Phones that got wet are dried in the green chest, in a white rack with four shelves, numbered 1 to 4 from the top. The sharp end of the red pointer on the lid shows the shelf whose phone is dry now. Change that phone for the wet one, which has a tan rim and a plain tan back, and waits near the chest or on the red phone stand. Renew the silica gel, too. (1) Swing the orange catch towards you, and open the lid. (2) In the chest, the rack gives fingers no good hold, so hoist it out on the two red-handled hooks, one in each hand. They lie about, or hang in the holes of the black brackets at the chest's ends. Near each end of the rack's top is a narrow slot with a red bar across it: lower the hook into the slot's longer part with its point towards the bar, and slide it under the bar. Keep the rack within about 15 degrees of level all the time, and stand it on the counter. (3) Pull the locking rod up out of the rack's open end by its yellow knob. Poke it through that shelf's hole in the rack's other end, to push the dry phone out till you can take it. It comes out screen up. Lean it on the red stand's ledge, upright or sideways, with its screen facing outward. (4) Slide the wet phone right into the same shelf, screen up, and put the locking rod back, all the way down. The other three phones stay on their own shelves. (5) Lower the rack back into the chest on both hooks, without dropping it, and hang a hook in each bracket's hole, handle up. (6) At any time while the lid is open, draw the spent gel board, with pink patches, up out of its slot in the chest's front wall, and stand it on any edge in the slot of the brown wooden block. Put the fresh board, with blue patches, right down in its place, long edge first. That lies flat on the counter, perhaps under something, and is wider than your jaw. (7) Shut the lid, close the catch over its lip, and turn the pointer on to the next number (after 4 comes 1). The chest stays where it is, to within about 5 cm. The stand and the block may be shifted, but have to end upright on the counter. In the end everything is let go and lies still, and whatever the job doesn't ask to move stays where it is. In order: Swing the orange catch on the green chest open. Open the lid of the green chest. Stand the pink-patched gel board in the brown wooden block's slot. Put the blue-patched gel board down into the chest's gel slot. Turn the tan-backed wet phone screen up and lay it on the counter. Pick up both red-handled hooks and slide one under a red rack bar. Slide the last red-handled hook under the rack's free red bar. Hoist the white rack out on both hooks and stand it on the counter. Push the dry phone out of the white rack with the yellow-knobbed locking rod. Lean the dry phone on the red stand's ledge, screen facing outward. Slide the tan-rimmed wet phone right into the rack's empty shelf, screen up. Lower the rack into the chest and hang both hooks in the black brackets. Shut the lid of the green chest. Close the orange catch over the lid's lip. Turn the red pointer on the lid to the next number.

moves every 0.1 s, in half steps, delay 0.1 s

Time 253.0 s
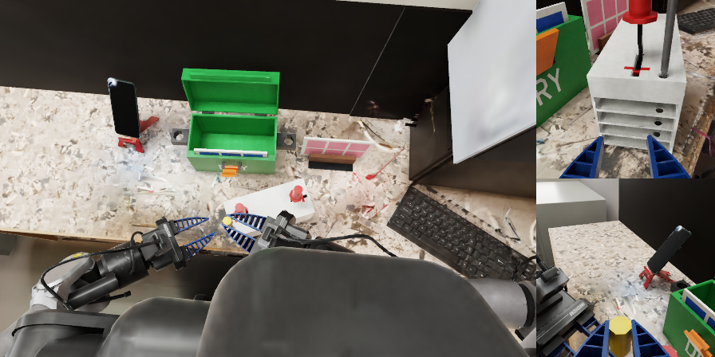C575 R482667273413524543544499590016e608633231 L468706275587526543544500410034e396636207

R502508500
R502506500
R500506502
R500506502
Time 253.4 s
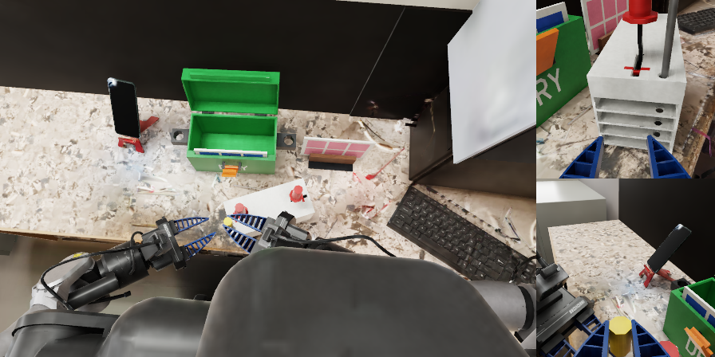C575 R482668273413524543544499590016e608634230 L468706275587526543544500410034e396636207

R500508502
R500508502
R500508502
R500508502
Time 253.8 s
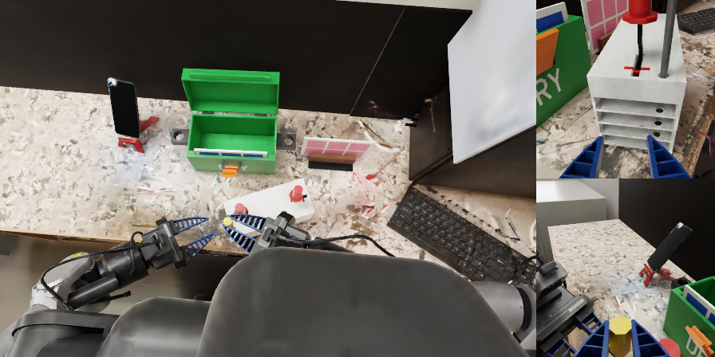C575 R481670273413524543544499590016e607634230 L468706275587526543544500410034e396636207

R500504502
hold
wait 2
R502512500
R502524500
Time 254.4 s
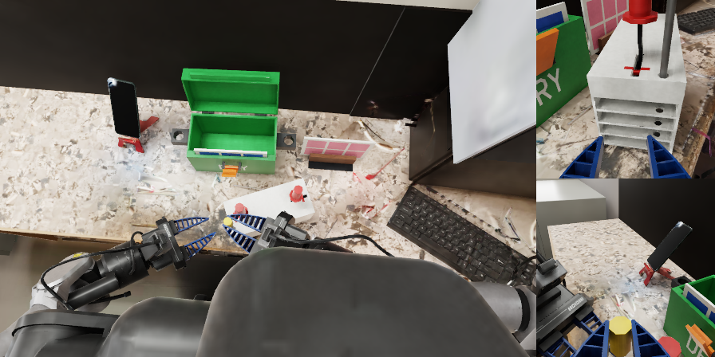C575 R481670273413524543544499590016e607635229 L468706275587526543544500410034e396636207

R502532500
R500522502
R500522502
R500524500
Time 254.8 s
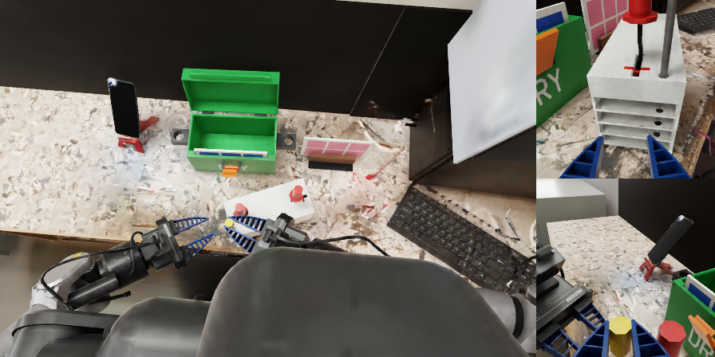C575 R481675273413524543544499590016e606637226 L468706275587526543544500410034e396636207

R502532500
R502522500
R502522502
R500522500498500500490
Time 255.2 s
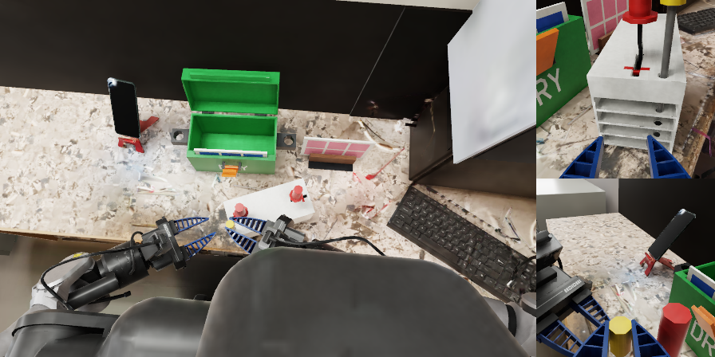C575 R481680273413524543544499590016e604640222 L468706275587526543544500410034e396636207

R502528500
R502522500
R502520500
R500520500
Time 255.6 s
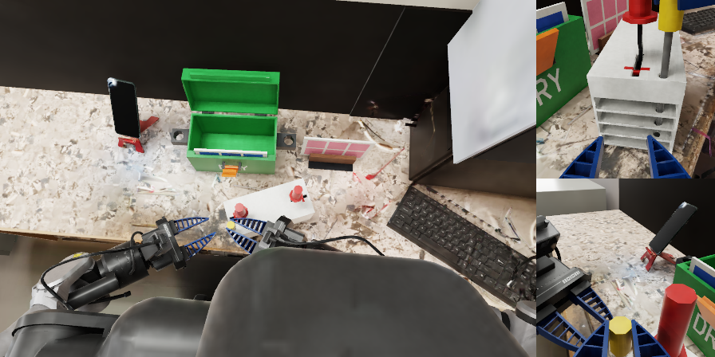C575 R482684273413524543544500590016e602642219 L468706275587526543544500410034e396636207

R502520500
R502518500
R502516500
R500514500
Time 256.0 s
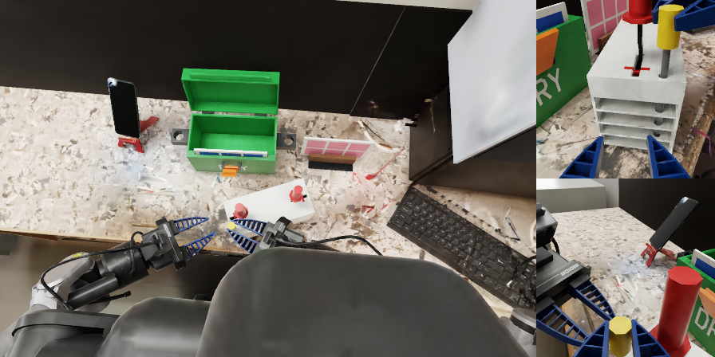C575 R482687273413524543544500590016e600644216 L468706275587526543544500410034e396636207

R500514500
R502512500
R502512500
R502510500
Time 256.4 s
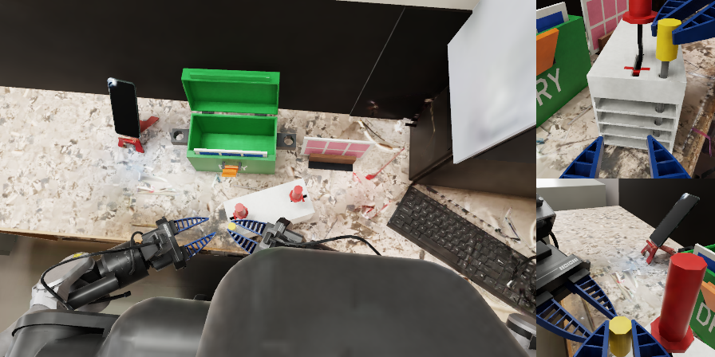C575 R482690273413524543544500590016e599645214 L468706275587526543544500410034e396636207

R500510500
R500508500
R502508500
R502510500
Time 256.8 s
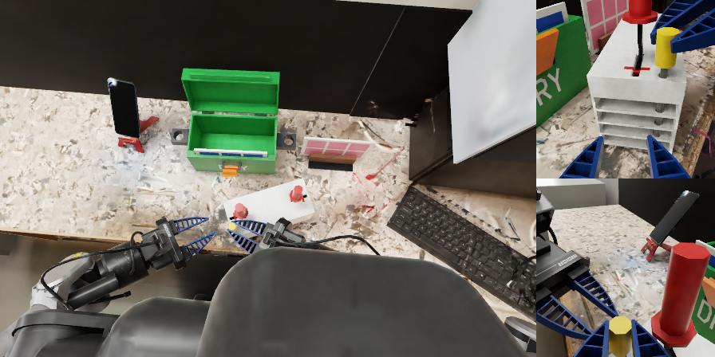C575 R482691273413524543544500590016e598646213 L468706275587526543544500410034e396636207

R502510500
R500510500
R500508500
R502508500
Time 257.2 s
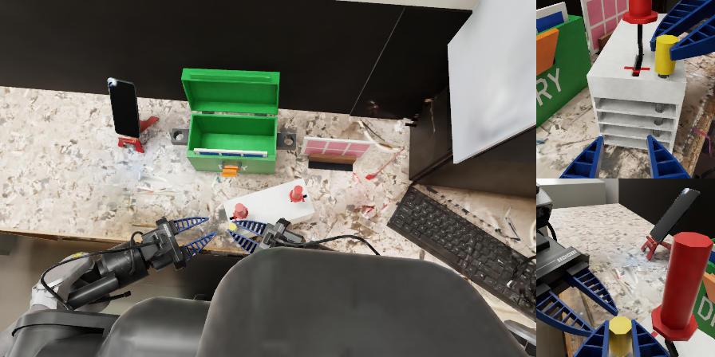C575 R482693273413524543544500590016e597647212 L468706275587526543544500410034e396636207

R502508500
R502508500
R500506498
R500504498
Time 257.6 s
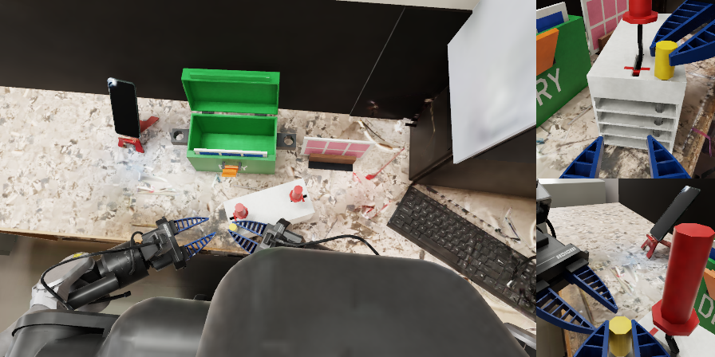C575 R482694273413524543544500590016e596647211 L468706275587526543544500410034e396636207

hold
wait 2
R502502500500500500514
R502502500500500500510
R500502500500500500507
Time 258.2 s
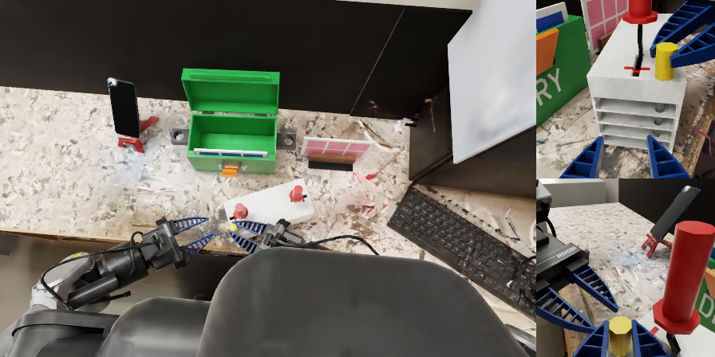C575 R482694273413524543544500590021e596647210 L468706275587526543544500410034e396636207

hold
hold
hold
R511496494 L504490499502496498500
R521492489 L508480501503494496500
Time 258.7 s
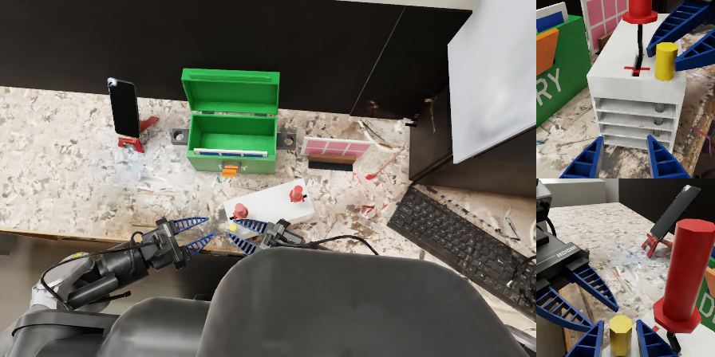C575 R482694273413524543544500590025e596647210 L468706275586525543545500411034e396636206

R526490486 L512474500503494494500
R526490486 L510472501503492496500
R526490486 L510474501503492496500
R526490486 L510474499503494494500
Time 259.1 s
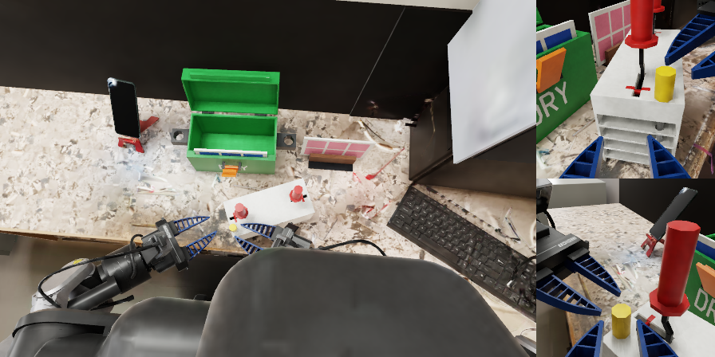C575 R486692270413524543544500590025e599645206 L470701275585522548549500413034e397635202

R524490487 L510474501503494494500
R521492487 L510476501503494496500
R523490489500500500508 L510478501503494496500
R525488491500500502508 L510478501503492496500
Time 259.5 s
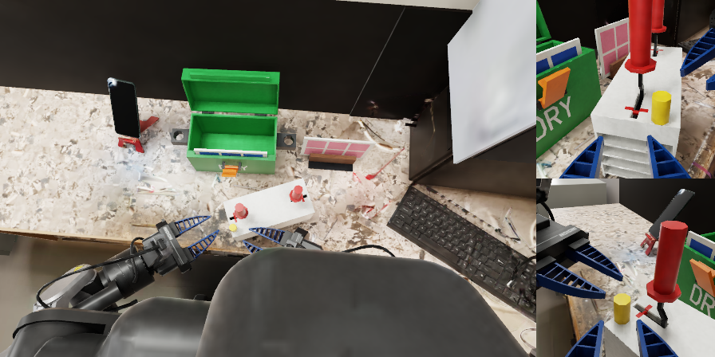C575 R491690268413524543544500590026e602642202 L472697275584518552552501415034e398634199

R527486492500500502505 L510478501503492496500
R527486492 L510478501503492496500
R525486493 L510478501503492496500
R525486491 L510478501503492494500
